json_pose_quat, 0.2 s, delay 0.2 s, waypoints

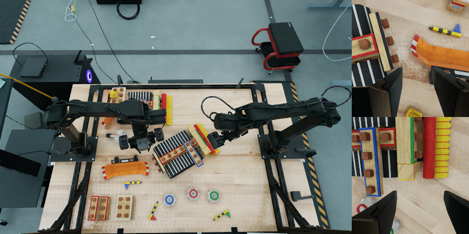R -12 -176 172, -2 30 -95, 46 -84 -28, 49. L -41 148 148, -42 -4 -91, -25 97 7, 32. Camera -304 19 1016, 43 -1 -90, -1 -100 0
{"right": {"position": [-0.012, -0.176, 0.172], "rotation": [0.150, -0.960, -0.236, -0.024], "gripper": 0.049}, "left": {"position": [-0.041, 0.148, 0.148], "rotation": [0.216, 0.130, -0.968, -0.009], "gripper": 0.032}}

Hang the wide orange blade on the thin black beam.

{"right": {"rotation": [0.149, -0.960, -0.236, -0.024]}, "left": {"position": [-0.050, 0.209, 0.135], "rotation": [0.142, 0.103, -0.984, -0.018], "gripper": 0.031}}
